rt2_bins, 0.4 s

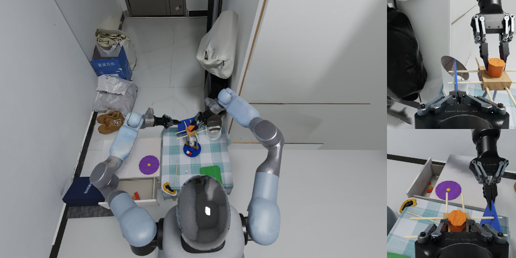R 595 17 275, -18 68 -71, 97 24 -1, 32. L 662 85 249, 22 -85 -48, -97 -26 0, 3. Camera -81 20 1327, 54 -1 -84, -5 -100 -2

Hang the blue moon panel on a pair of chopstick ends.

0 128 128 128 128 128 128 255 128 128 128 128 128 127 152
